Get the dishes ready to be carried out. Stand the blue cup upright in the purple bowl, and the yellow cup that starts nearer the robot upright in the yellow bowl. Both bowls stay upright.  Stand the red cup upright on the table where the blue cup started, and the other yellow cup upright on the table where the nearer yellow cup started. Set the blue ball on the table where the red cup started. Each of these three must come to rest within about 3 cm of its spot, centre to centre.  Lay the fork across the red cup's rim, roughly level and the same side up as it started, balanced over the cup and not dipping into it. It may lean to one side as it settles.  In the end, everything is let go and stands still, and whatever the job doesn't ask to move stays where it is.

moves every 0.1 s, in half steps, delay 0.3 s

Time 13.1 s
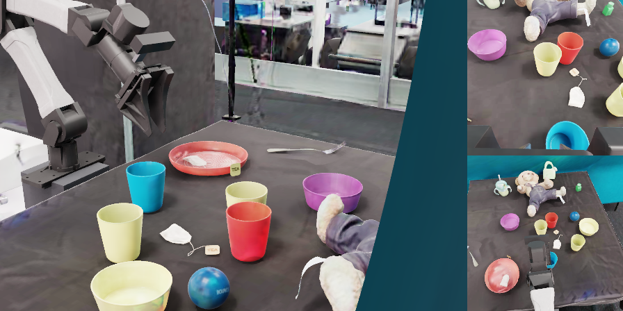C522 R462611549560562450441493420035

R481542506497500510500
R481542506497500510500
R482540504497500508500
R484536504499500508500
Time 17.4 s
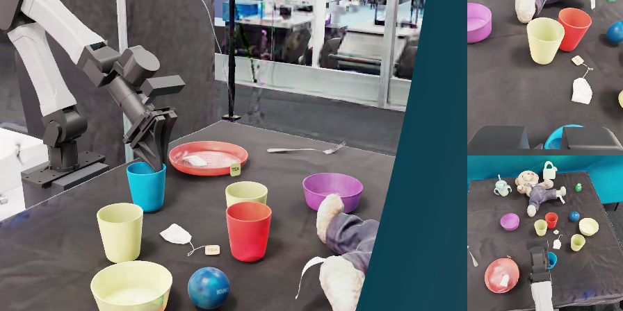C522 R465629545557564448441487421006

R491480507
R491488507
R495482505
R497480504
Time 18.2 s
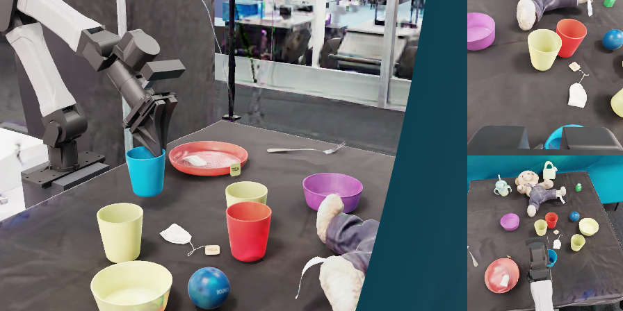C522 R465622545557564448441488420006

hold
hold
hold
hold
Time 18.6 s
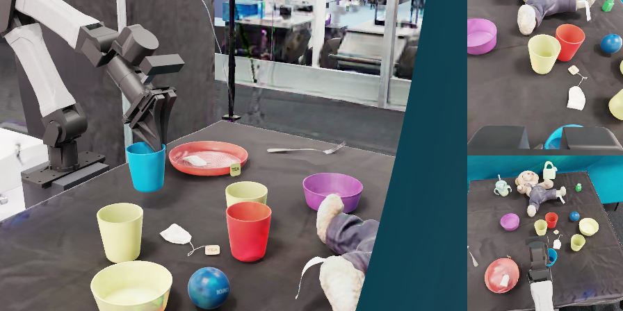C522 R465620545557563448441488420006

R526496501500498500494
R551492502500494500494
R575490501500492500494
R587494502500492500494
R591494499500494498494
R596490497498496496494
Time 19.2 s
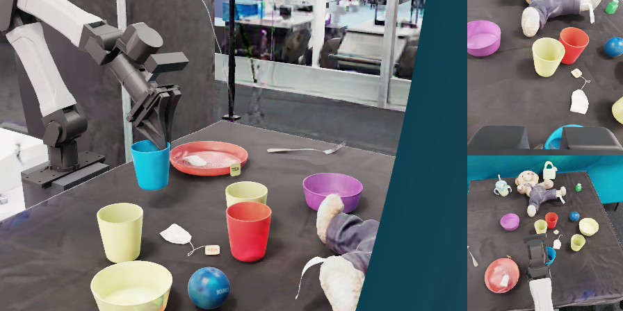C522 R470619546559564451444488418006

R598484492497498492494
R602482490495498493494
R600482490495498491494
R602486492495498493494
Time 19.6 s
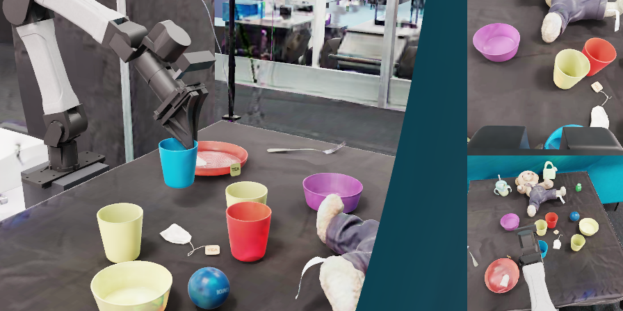C522 R484618548561566457451488413006

R600488494497498492494
R600490494497498494494
R598492494497496494494
R596496497498496496494
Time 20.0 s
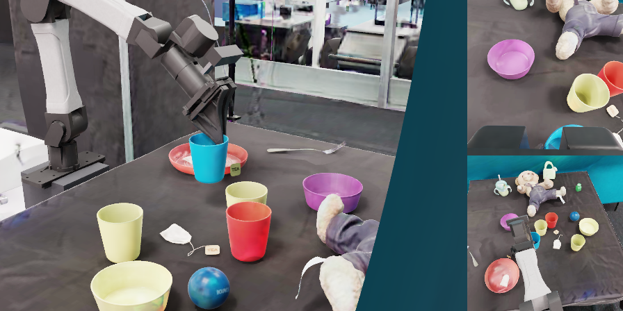C522 R498615548564565460456488411006

R593502501500492500494
R591508503500490502494
R587514506500490504494
R584520510501488508494
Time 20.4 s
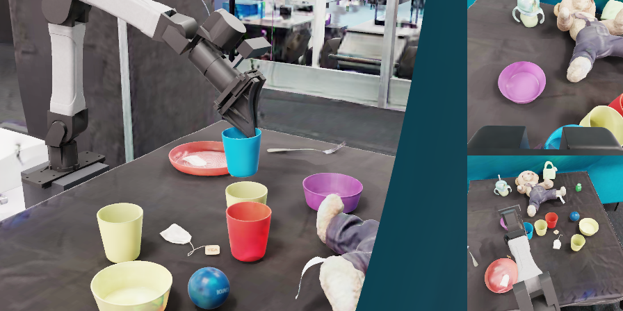C522 R514611547569562461459489409006

R584524514501488510494
R584526516503488510494
R582528514503490510494
R580532515503490512494
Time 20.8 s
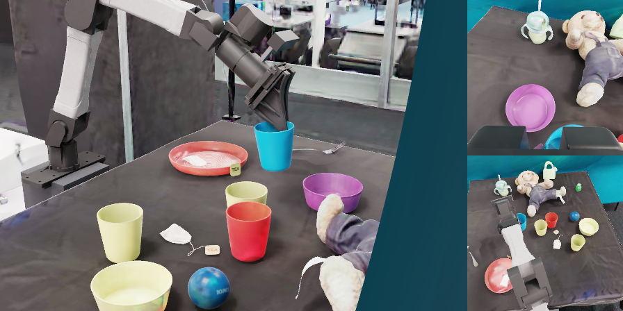C522 R529608547572560464463488408006

R578538515503488512494
R578542515501488512494
R564564517502488514494
R554584516504490516494
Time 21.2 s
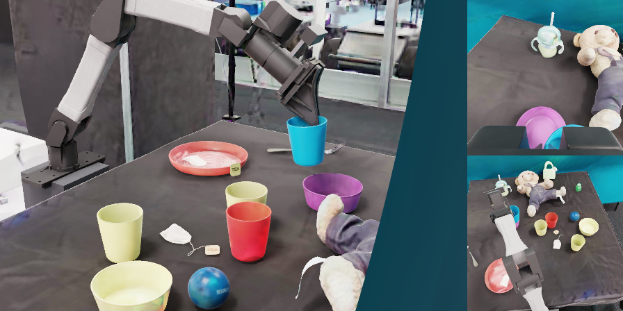C522 R544605547574558467467489406006

R528606515504492516494
R512612513504494516494
R503596510501496512494
R507586507501498506494
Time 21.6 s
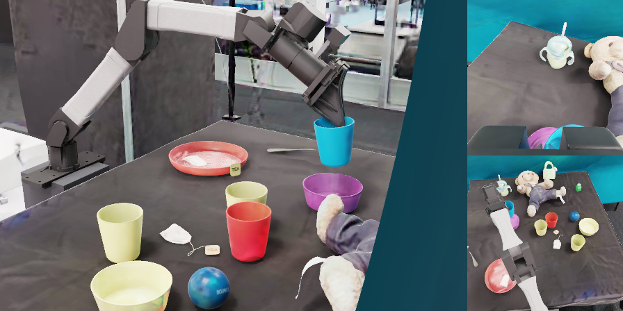C522 R554609548575559471472489405006

R513574505
R515570504
R515560504
R517548504
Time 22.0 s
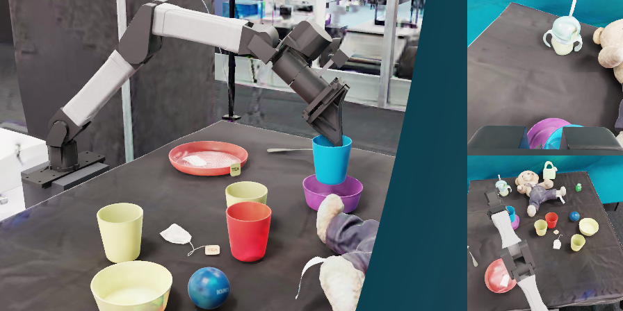C522 R552619549572564472473488404006

R515548504
R515548504
R511554505
R511556505
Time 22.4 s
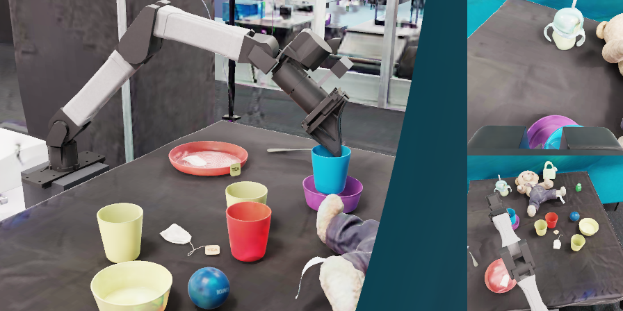C522 R553622549572564472473488404006

R509552507
R511544507
R511540507
R511540507
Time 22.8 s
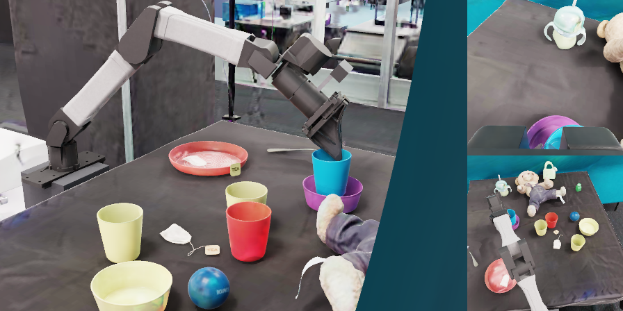C522 R553624549572563472473488404006

R509542507
R509542507
R507540505
R504534503
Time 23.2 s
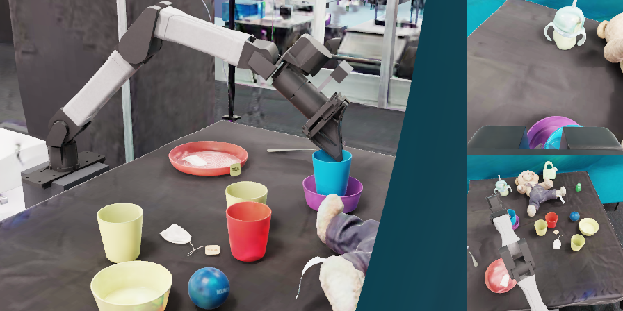C522 R553624549573563472473488404006

R500522500
R500506498500500500522
R500500498500500500522
R498500498500500500520
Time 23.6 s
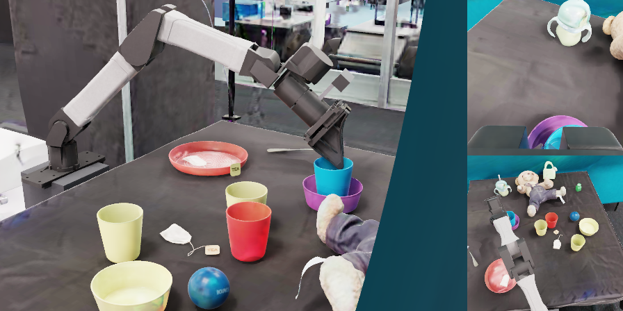C522 R554629550572563473474488404006

R498500498
R496500498
hold
hold
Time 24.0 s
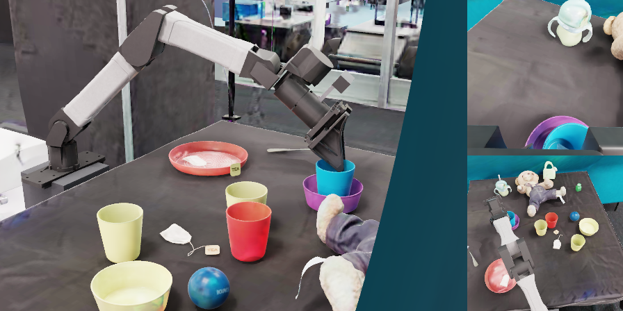C522 R554629550573563473474488404028

hold
R498496498
R498496498
hold
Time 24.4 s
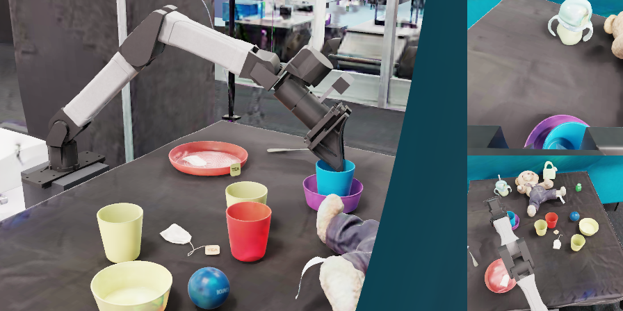C522 R554630550573563473474488404028

R500496500
R500496502
R500496500
R500496500
R500496500
R500496500
R500496500
R500496500
R500496500
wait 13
R500470500
R500444500
R500406500
R500380500
R478402483502506502500
R454436465507510505500
R428498450512516513500
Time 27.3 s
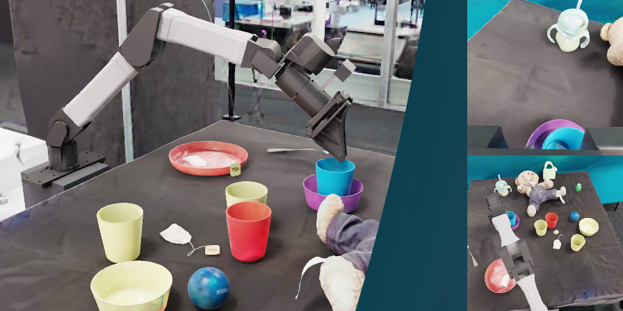C522 R556617550574561473474488404028

R416520436514520514500
R416520434515522508500
R424510441514520502500
R433500446514518496500
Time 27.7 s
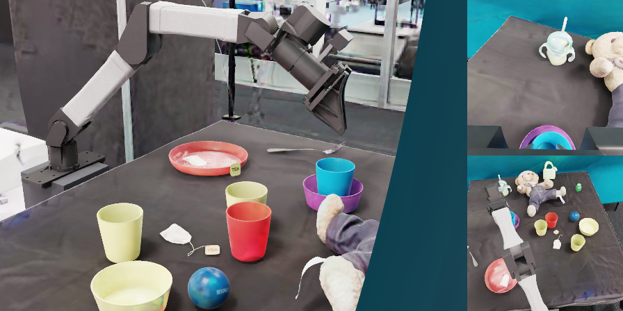C522 R549610543572563470470489405028

R441492447511518493500
R447488444509520489500
R451486441509520487500
R452486439509520487500
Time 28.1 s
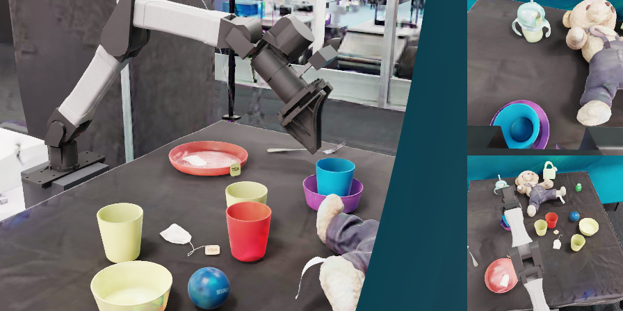C522 R536614533564569468461494408028

R454486437509520487500
R452488437507520487500
R450490439507520487500
R450492439507518489500
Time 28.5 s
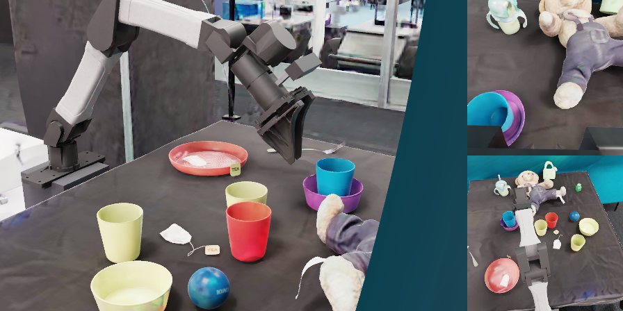C522 R526615523561571465452498412028

R452490439507518487500
R450490437507518487500
R447494440507520489500
R449492440507520489500
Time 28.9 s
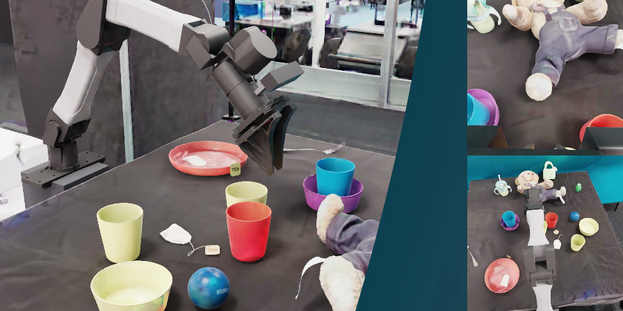C522 R516616513558572462444502417028

R451494443507518489500
R467492464505514491500
R470494469505512493500
R473496475505510493500
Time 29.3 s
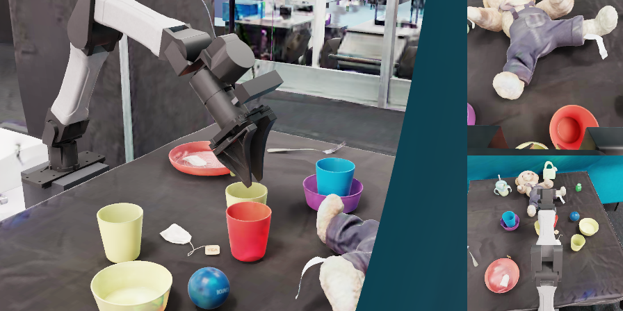C522 R507617503555573459436506424028

R473498475505510493500
R473500477505510495500
R475500479505510495500
R480502484506508497500
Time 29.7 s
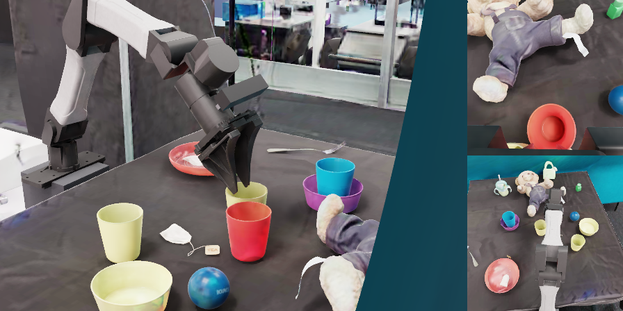C522 R502617498555573458433509427028

R484502488506508497500
R487502490506508497500
R486502488506508497500
R484504486506508497500
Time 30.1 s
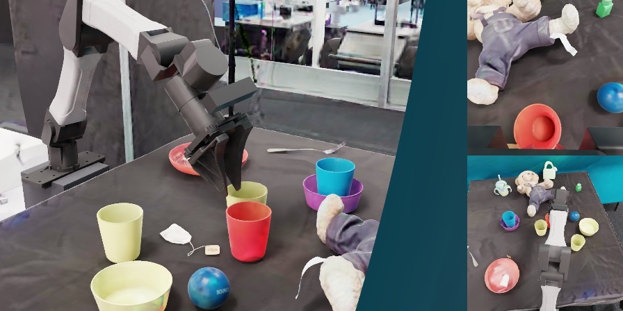C522 R499617494554573457430510429028

R486504488506506497500
R493502491504506498500
R498502496504504498500
hold
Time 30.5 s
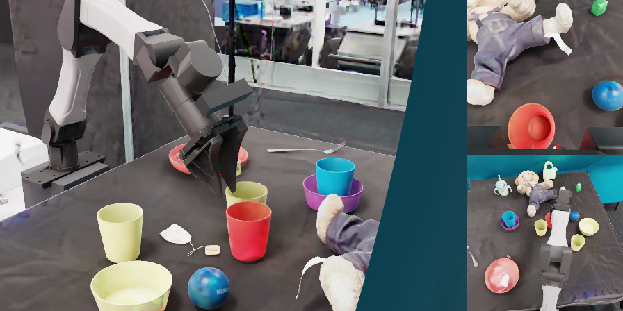C522 R497617492553573457429511430028

hold
hold
hold
hold
hold
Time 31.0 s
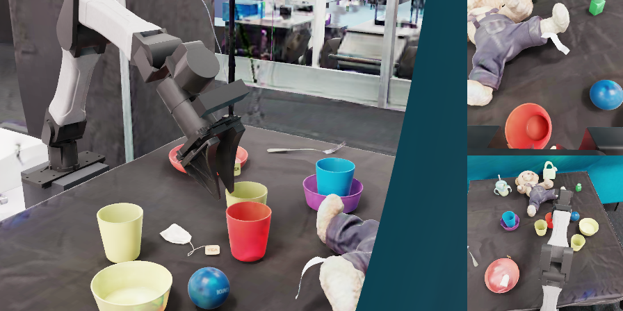C522 R497617492553573457429512431028

hold
hold
R500504498
R500506500
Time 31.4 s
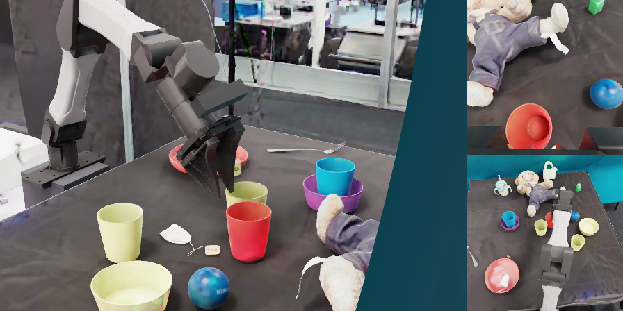C522 R497617492554573457428513432028

R500506500
R500506500
R500506500
R500506500
R500506500
R500506500
R500506500
R500506500
R500506500
R500504500
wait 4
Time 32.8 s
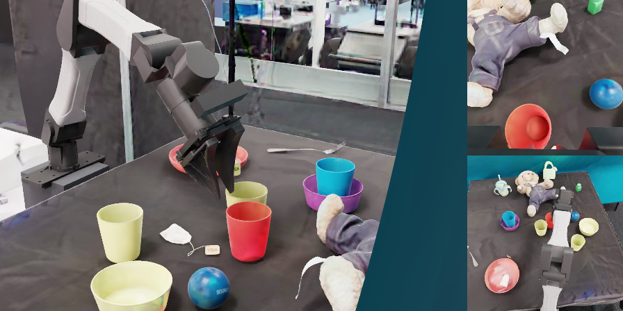C522 R496617492553573457428513432028

R509512491
R520522480
R529536470
R530540468
R525536475
R522530479494500497500
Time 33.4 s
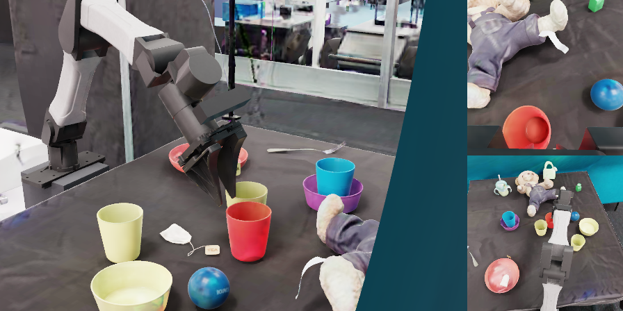C522 R498622490553574458428513432028

R522518479491500493500
R522514479489500491500
R518512484491500493500
R513512490494500497500
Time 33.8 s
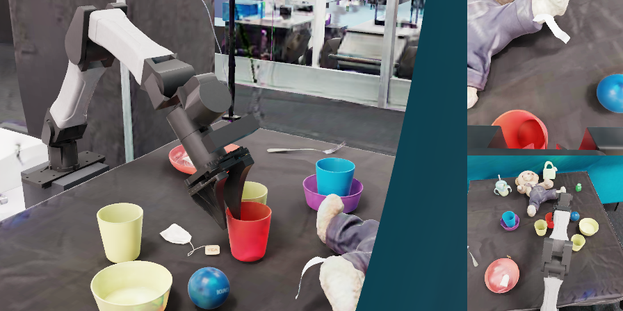C522 R500630488551576460427513433028

R509512495
R507510495
R507506495
R507506495
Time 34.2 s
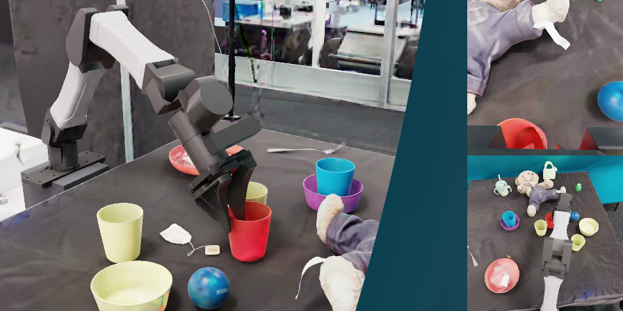C522 R501630487552575459428513432028

R505508495
R502508498
R500504498498502500472
R498502500498502500472
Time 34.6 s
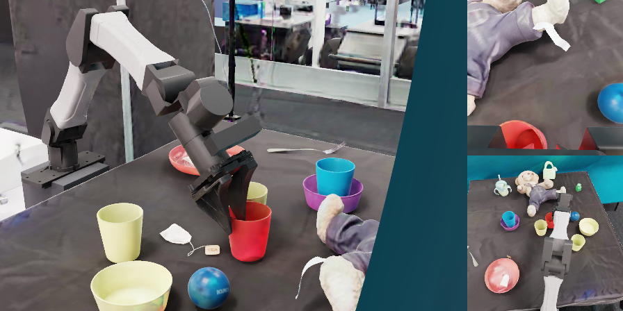C522 R501630486553574458428513432028

R498500500500500500486
R498500500500500500495
R498500502500500500495
R498500502500500500495
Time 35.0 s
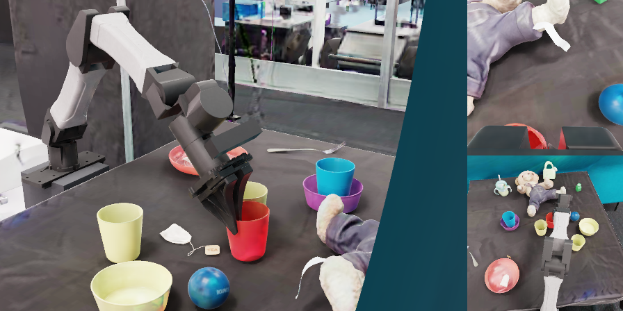C522 R502631486553573457428513432005

R498478502
R496456502
R496436502
R496416502
